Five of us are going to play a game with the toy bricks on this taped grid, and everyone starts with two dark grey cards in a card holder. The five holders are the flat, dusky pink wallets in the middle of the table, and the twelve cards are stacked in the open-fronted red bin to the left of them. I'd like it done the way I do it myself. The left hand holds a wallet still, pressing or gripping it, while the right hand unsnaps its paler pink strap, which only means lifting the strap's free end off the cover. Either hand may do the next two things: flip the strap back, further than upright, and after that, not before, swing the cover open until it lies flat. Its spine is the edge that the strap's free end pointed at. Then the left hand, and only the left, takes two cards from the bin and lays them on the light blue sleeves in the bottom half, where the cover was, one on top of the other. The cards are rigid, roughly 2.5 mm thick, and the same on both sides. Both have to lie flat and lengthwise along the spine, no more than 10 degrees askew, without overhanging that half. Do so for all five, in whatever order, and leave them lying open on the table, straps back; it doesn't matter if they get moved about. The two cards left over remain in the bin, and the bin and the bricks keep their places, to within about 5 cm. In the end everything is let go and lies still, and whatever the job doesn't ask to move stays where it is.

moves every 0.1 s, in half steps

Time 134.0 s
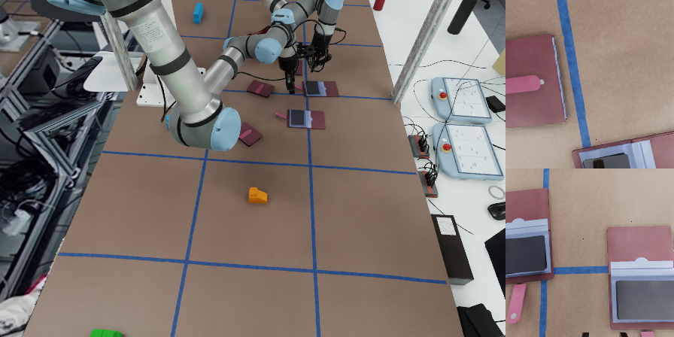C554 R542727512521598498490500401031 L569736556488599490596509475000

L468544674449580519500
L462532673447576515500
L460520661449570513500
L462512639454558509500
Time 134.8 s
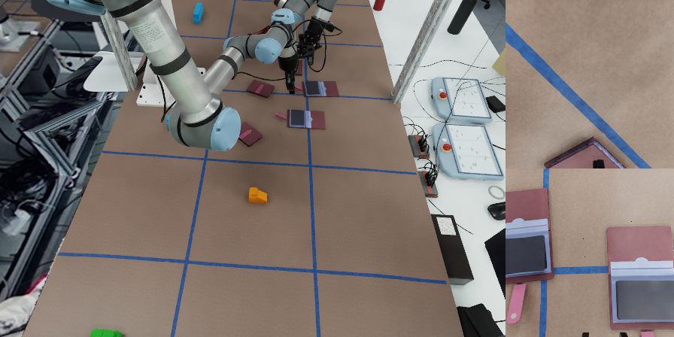C554 R542727512521598498490500401031 L561742588467589468571501430000

L496500508
hold
hold
hold
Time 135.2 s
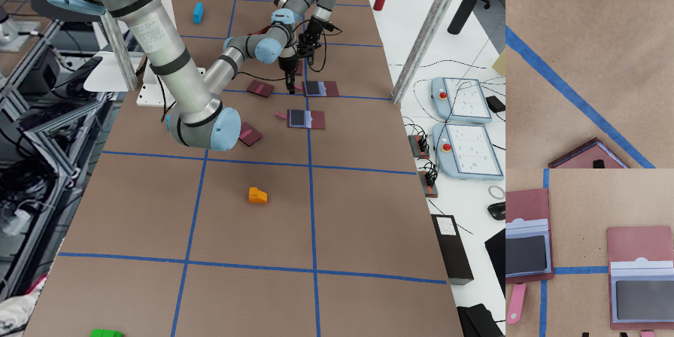C554 R542727512521598498490500401031 L561742589467588467570500429000

R504504508
R512514535
R523528575
R532542624
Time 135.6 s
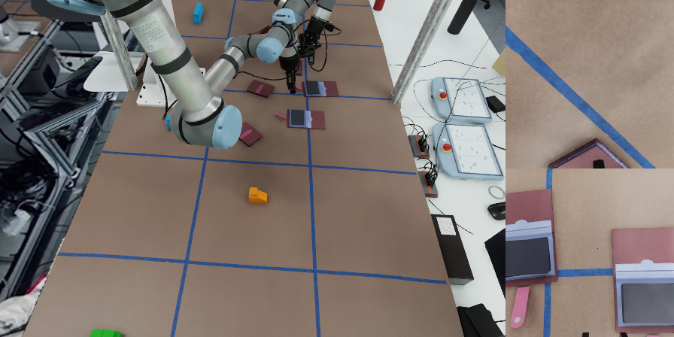C554 R544729515521598498490500401031 L561742589467588467570500428000

R536554672
R537558710
R530554737
R521546751
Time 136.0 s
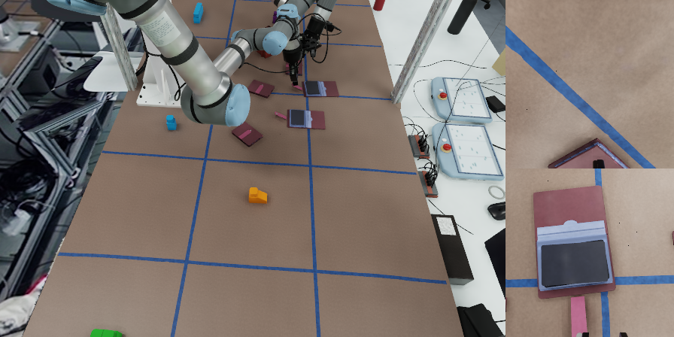C554 R548735534521598498490500401031 L561742589466588467570500429000

R509532752
R496520739
R487508713
R483498677
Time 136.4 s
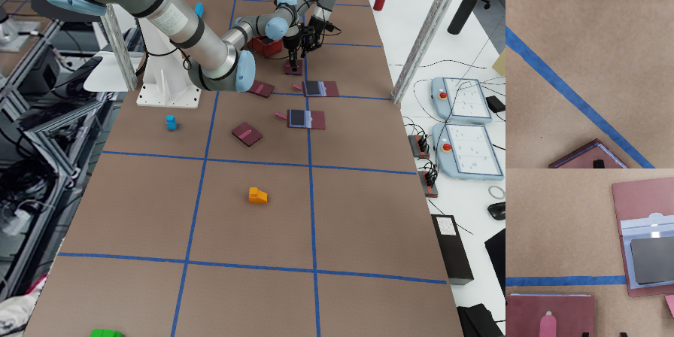C554 R550739566521598498490500401031 L561742589466588467570500429000

R482494631
R485494587
R489496553
R492496529
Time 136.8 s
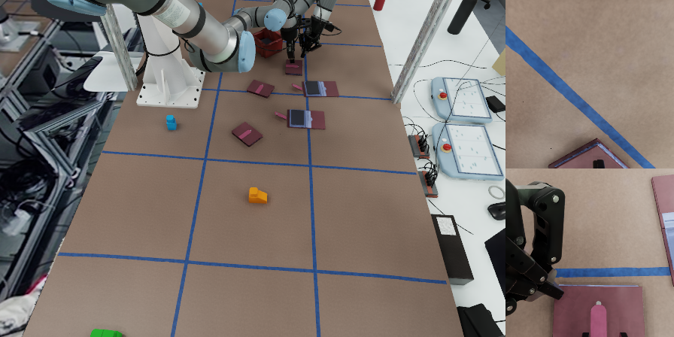C554 R548739578521598498490500401031 L561742589467588467570500429000

R495498516
R497498510
R496498506
R496498506
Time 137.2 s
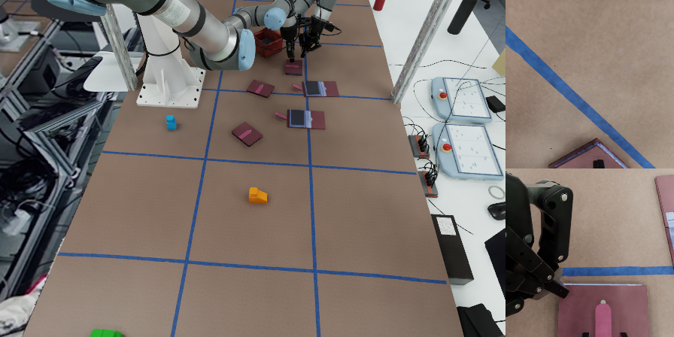C554 R548739579521598498490500401031 L561742589467588467570500429000

R496500504
R496500504
R496498504
R496498504
R496498504
R496498504
R496500504
R496500504
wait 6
R506506498500500500494 L496506500
R512510497500498500494 L490510499
R514514495500498500494 L488514497
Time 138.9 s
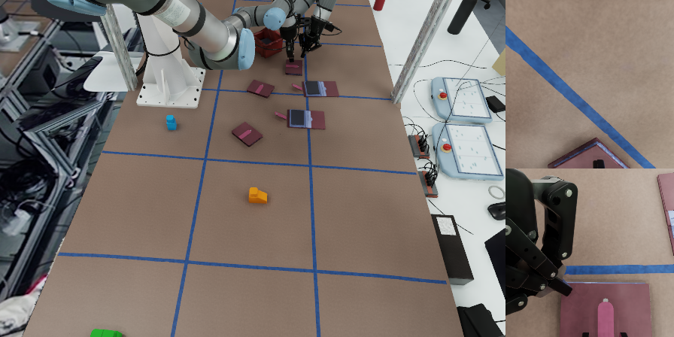C554 R548739580521598498490500400029 L561742589467588467570499429000

R516516495 L486520499
R518516493 L486524499
R520514493 L488526501
R518514493 L490526503
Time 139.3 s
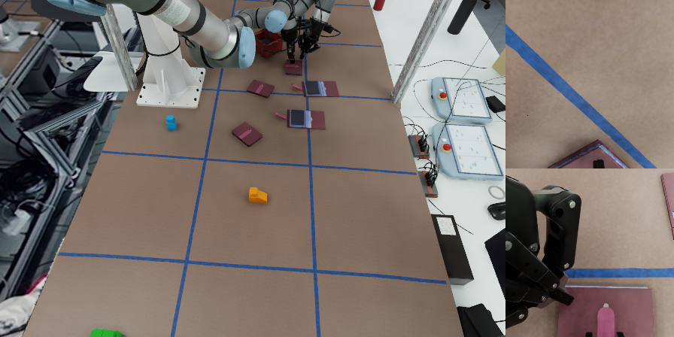C554 R549741580521598498491500400025 L560743589467588467570499429000

R516512495 L492520502
R514512495 L494514500
R512510495 L496510500
R512510495 L496508498
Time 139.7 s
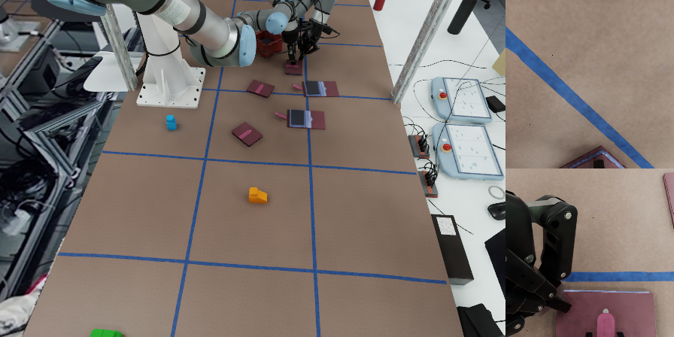C554 R550743579521598498491500400025 L559745589467588467570499429000

R512510495 L498506498
R510508495 L498506498
R510506495 L498504498
R508506498 L496504498
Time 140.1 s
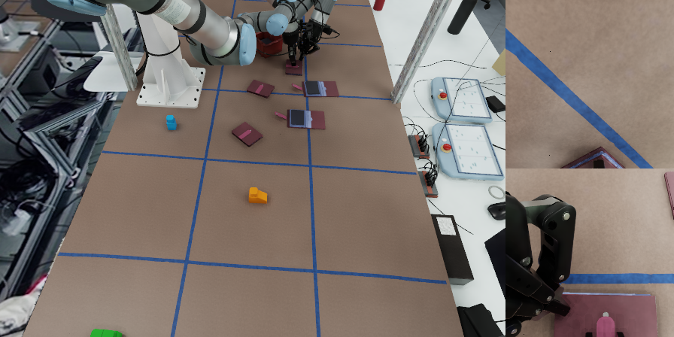C554 R550744579521598498491500400025 L559746589467588467570499429000

R508506498 L496504498
R508506498 L496504498
R508506498 L496504498
R508506496 L496504498
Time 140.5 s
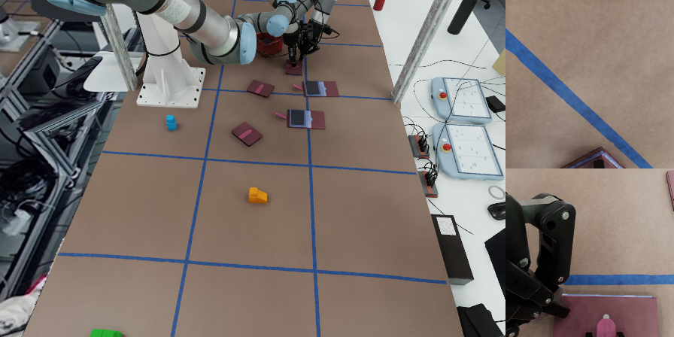C554 R551745579521598498491500400025 L559746589467588467570499429000

R506506496 L496504498
R506506496 L496504498
R506506498 L496504498
R506506498 L496504498
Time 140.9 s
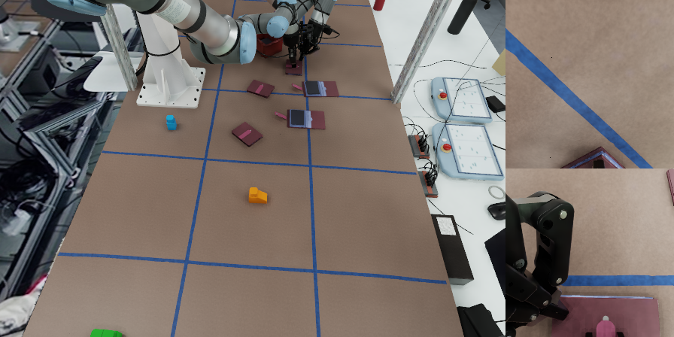C554 R551746579521598498491500400025 L559746589467588467570499429000

R506506498 L496502498
R506504498 L496502500
R504502498 L496502500
R504502496 L496502500
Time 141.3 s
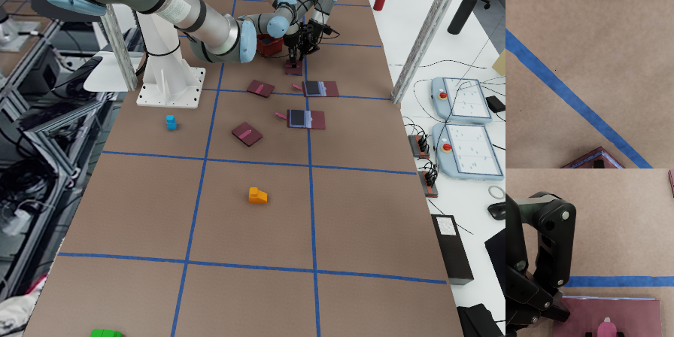C554 R551747579521598498491500400025 L559746589467588467570499429000

R504502496 L496504500
R504502496 L498504500
R504502496 L498504500
R504502496 L498504500
R504502496
R504502496
R504502496
R504500496
R504498496
R504498496
R504498496
R504498496
R504500494
R504500494500500500474
R504500494500500500474
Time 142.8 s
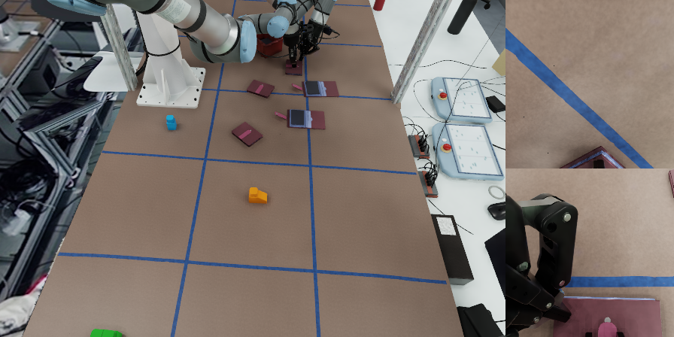C554 R551746579521598498491500400025 L559746589467588467570499429000

R504500496500500500474
R502502496
R502498500500500500482
R500496498500500500482
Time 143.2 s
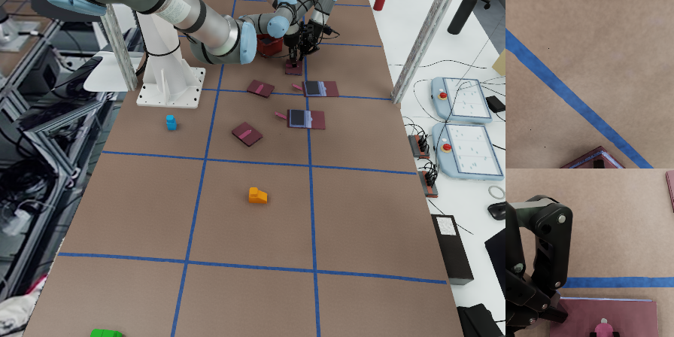C554 R551746578521598498491500400017 L559746589467588467570499429000

R500498498500500500482
hold
hold
hold
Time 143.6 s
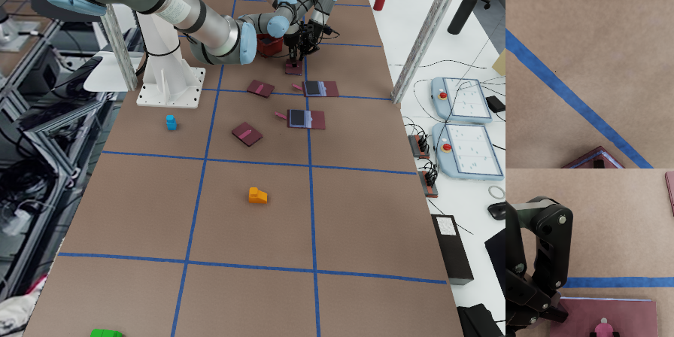C554 R551746578521598498491500400017 L559746589467588467570499429000

hold
R500496498499500490490
R498492498499500480490
R496488500496500464490
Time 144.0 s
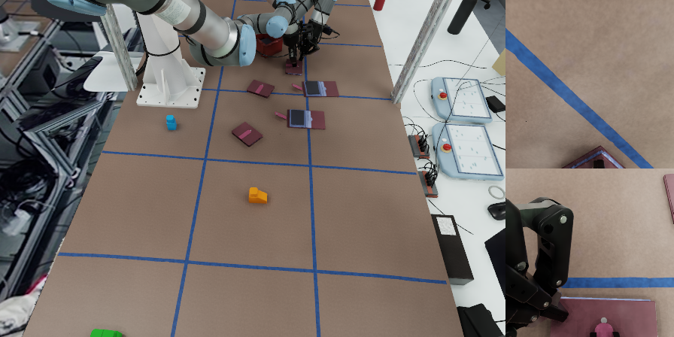C554 R551745578524597498491500400017 L559746589467588467570499429000

R494484500495500452490 L498502500
R492480500495500442490 L498502500
R490478501494500436490 L498504500
R488476501494500432490 L498504502
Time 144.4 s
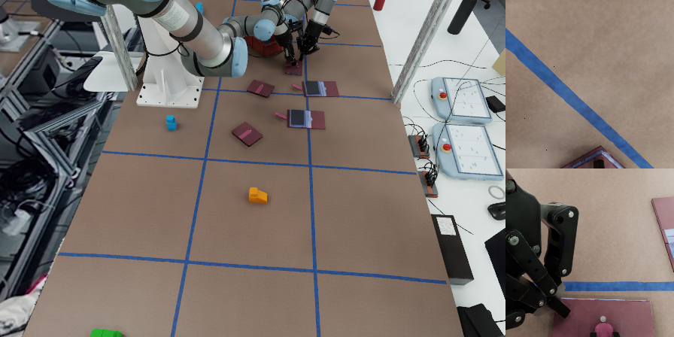C554 R551744579545589496491500400017 L559746589467588467570499429000

R486474501494500430490 L498504500
R490480501495500446490 L498502500
R492484500498500464490 L498502500
R496490500499500480490 L498502500
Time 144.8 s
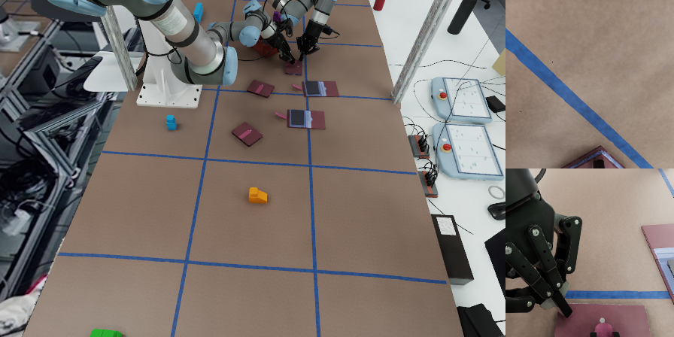C554 R550741579564576494491499400017 L559746589467588467570499429000

R498496500499500490490 L498502500
L498504502
L498504502
L498504502
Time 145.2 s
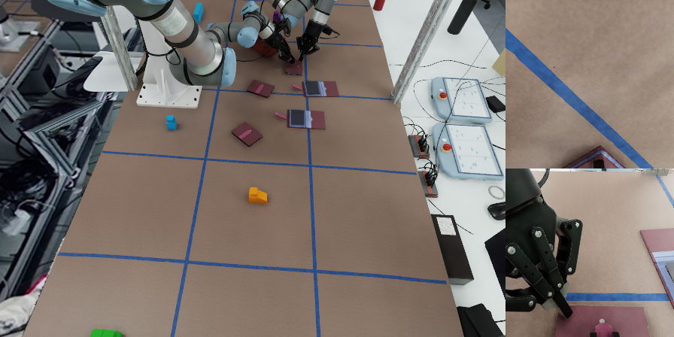C554 R549741579566575494491499400017 L559746589467588467570499429000

L498504502
L498504502
R500500500500500500514 L498494502
R500500500500500500514 L498484502
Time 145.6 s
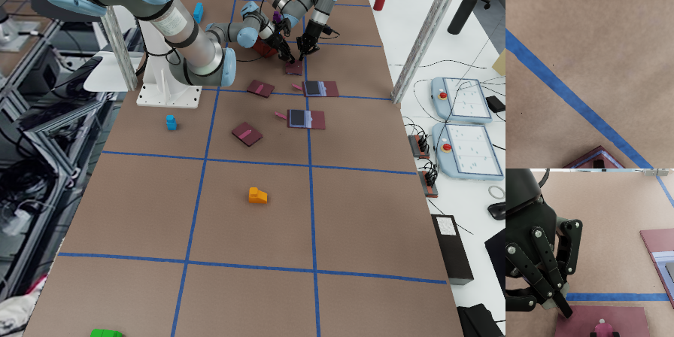C554 R549741579566574494491499400017 L559746589467588467570499429000

R500500500500500500514 L500476504
R498500498500500500514 L502468506
R498500498500500500513 L509464510
R498500498 L511462513
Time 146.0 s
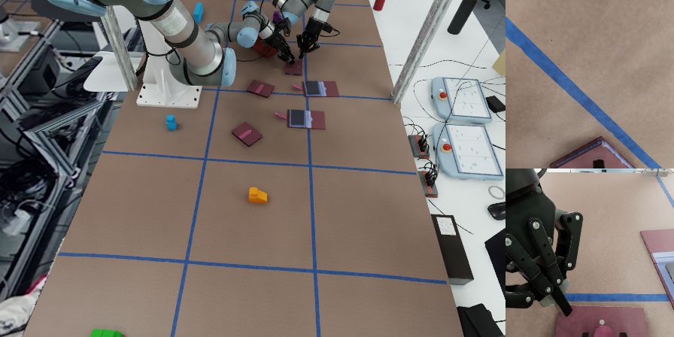C554 R549740579567574494491500400031 L559742589466588467570500428000

R506504498501500516500 L515466515
R514506497504500530500 L519468519
R522508497505500542500 L521474521
R530504498505502548500 L526476525
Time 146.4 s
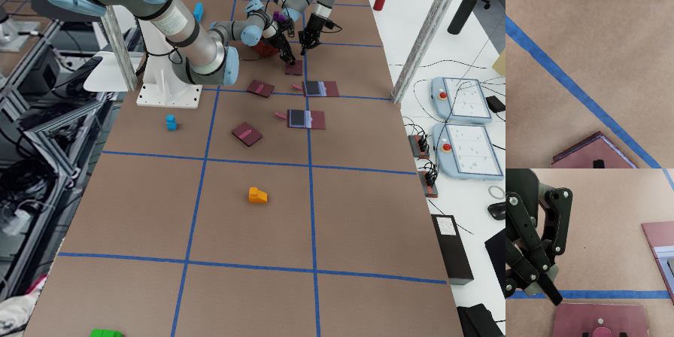C554 R550742578559581495491500400031 L561739590466588467570500428000

R532506498505500548500 L528480526
R534508498505500544500 L528480526
R534510498505500544500 L528482526
R534510498505500542500 L528482528
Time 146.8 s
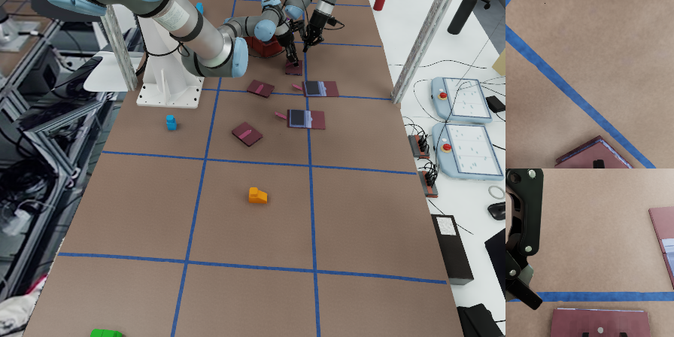C554 R553743578544590496491500400031 L563737593466588467570500428000

R530512494505500548500 L522480529502500498500
R526510492505500552500 L516478531504500496500
R517510483505500552500 L504476530506500496500
R511506477505500550500 L494478530506500494500
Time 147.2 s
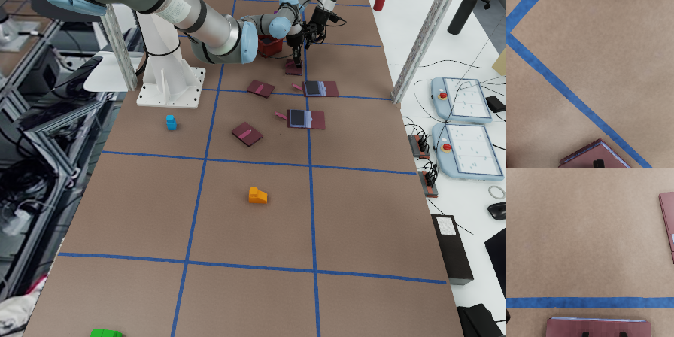C554 R557745577525597497491499400031 L565735596467589468570500428000

R499498476504500538500 L486480529506502494500
R489488479504500526500 L479480525506502494500
R483480487503500516500 L475482524506502494500
R480474493500500508500 L473484522506502494500
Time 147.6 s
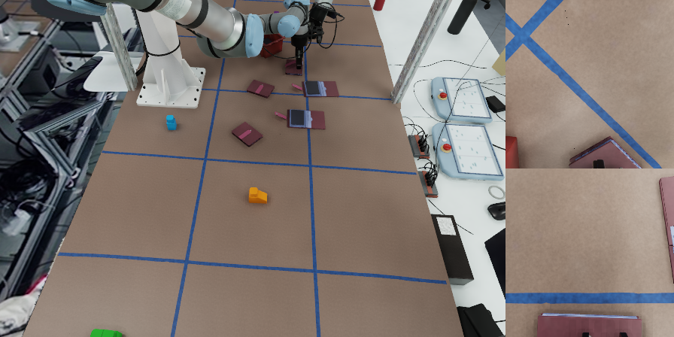C554 R556745575511599499491500400031 L563732599469590470569500428000

R478474493 L469486520506502494500
R478472497 L467488516506502494500
R474474498 L463490514506502494500
R470476500 L463490514508502492500
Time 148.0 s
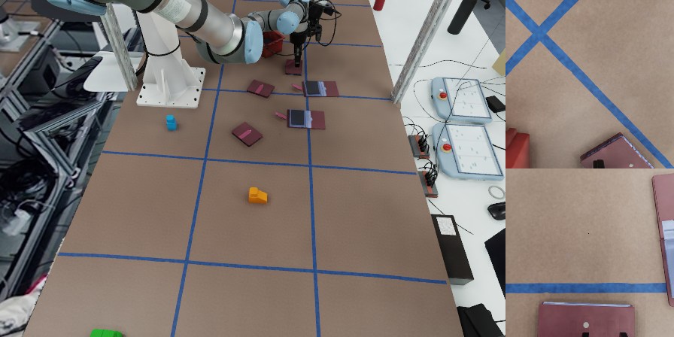C554 R554741574509600499491500400031 L560730601471592472569499427000

R466482502500506502500 L463492514508502492500
R464486504502512502500 L463492512508502494500
R462490504502520500500 L463492512506504494500
R460494504502524500500 L463492512506504494500
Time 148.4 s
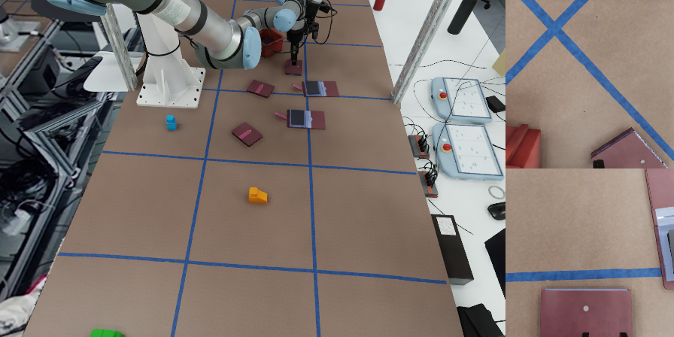C554 R549739574509600499487500401031 L555729602474594476568499426000

R460498504502530500500 L463494512506504494500
R458502503502536500500 L463494512506502494500
R460504502504540498500 L463494510506502494500
R460506502504542498500 L463494510506502494500
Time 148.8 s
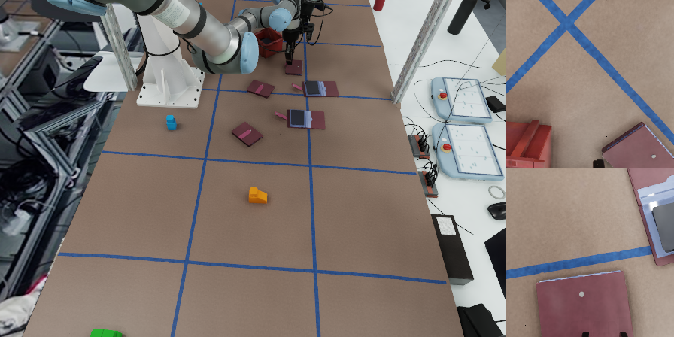C554 R545739575509600499475501403031 L551728604476595478567499426000

R460508504504544496500 L463494510506502494500
R460510504504544496500 L463494510506502494500
R460512504504544496500 L463494510506502494500
R462512504504542496500 L463496510506502494500
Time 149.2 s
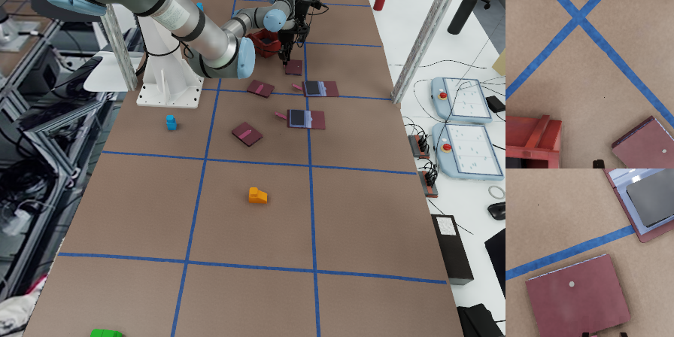C554 R540740575511599499456504410031 L546727605479596480566499425000

R470510504504532496500 L470496508506502496500
R472512504504530496500 L472498508504502496500
R474512504504526496500 L474498508504502496500
R476512503504524496500 L476498507
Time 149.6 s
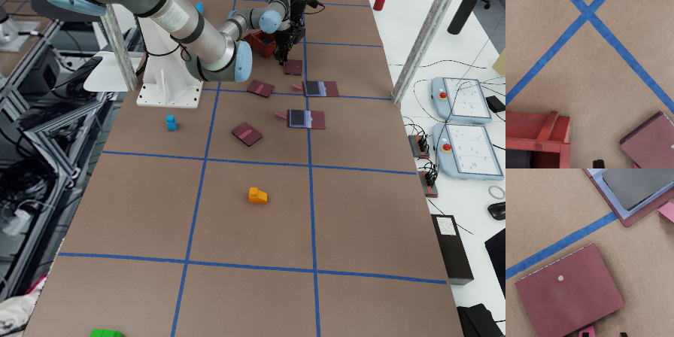C554 R537741575512599499445506416031 L543727605481596482565499424000

R476514503502524496500 L476498507504502496500
R478514503502522496500 L478498507
R480514503502520496500 L478498507504502496500
R482512503502518496500 L480498505
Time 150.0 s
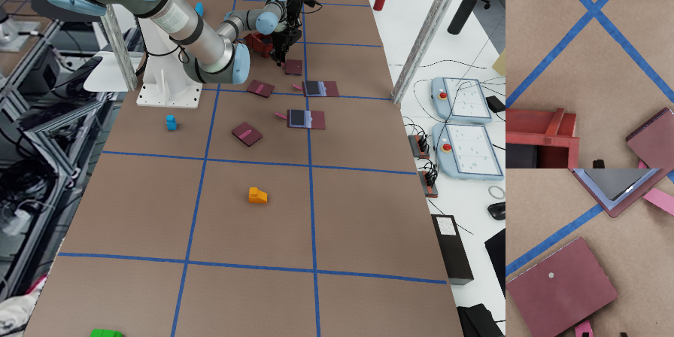C554 R535742576514599498438508422031 L541726606482597483565499424000

R482512503502516498500 L482500505
R484510503502514498500 L482500505504500498500
R486510503502512498500 L484500505
R488510503502510498500 L486500505
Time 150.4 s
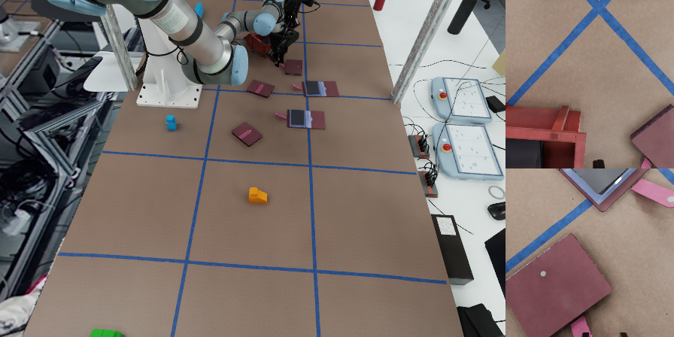C554 R533743576515599498432509427031 L538726607483597485564499423000

R488510503502510498500 L488500505502500498500
R490508503502508498500 L488500505
R490508503502508498500 L490500505
R492506502502506498500 L490500505502500498500
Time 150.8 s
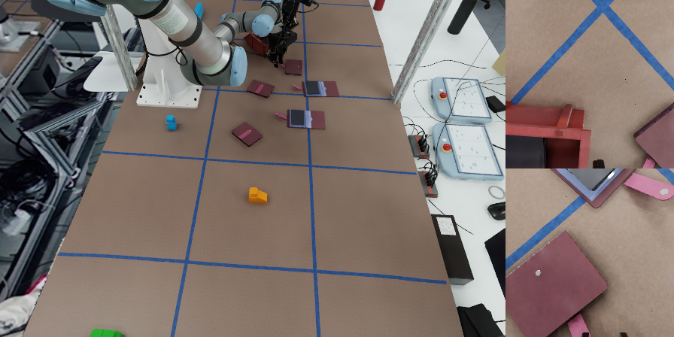C554 R532744576516599498430510430031 L537726607484598485564499423000

R494504502 L492500502
R494504502 L492500502
R496504500 L492500502
R496504500500502500500 L490500503502502498500
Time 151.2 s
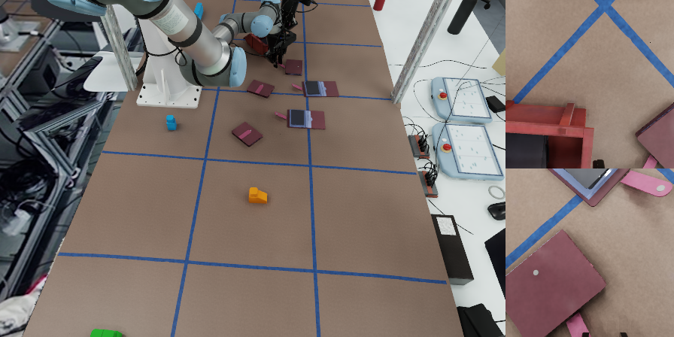C554 R531745576517599498429511431031 L536726607484598486564499423000

R496504500 L490500505
R496504502 L490500505
R496504502500502500500 L490500505
R496504500 L492500504
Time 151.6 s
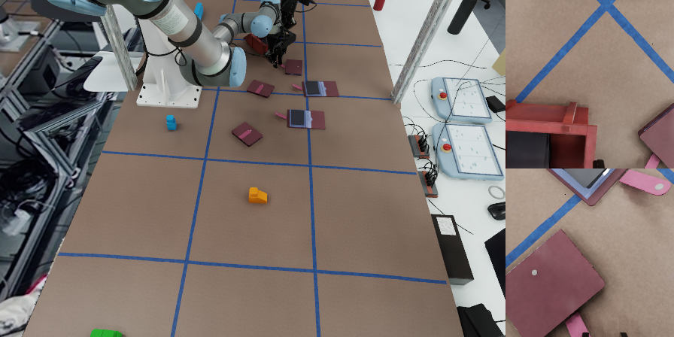C554 R531745576517599498428511431031 L535726607485598486564499423000

R496504500 L494500502
R496502502 L496500502
R496502500
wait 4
R504502500502516492500 L490500503502500498500
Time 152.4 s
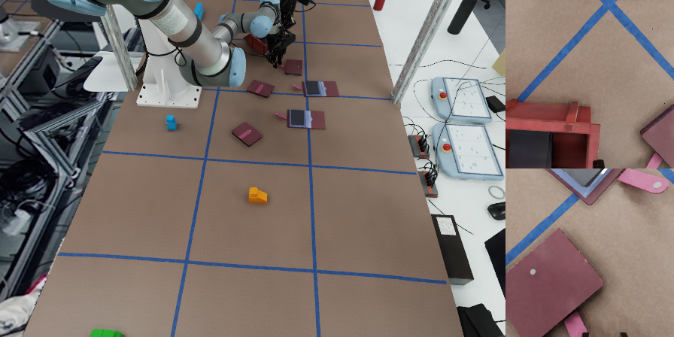C554 R531745576517599498428511432031 L534726608485598487564499423000

R510500497505530484500 L482500505504500496500
R516500495507542478500 L472498506506502494500
R518498495508548473500 L468498508506502494500
R520496495512552471500 L464498508506502494500
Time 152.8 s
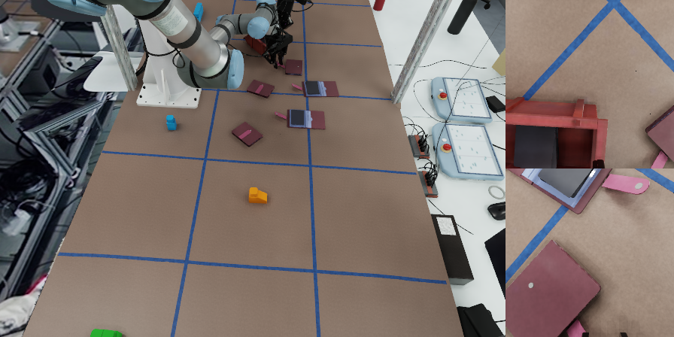C554 R532745576525597497420519444031 L531726608487599489563499422000

R520496493512552469500 L465498510506502494500
R522496493516552469500 L463498510506502494500
R522498493516552469500 L463498512506502494500
R522498493518552469500 L463500512506502494500
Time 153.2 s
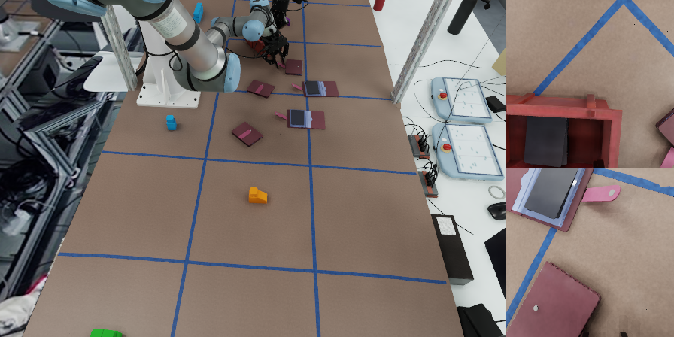C554 R535745575536593496413532464031 L527725610490599491562499422000

R522498493520552469500 L463500512506502494500
R522498495522552469500 L463500512506502494500
R522498495524552466500 L463500512506502494500
R526502494526550466500 L463500512506504492500
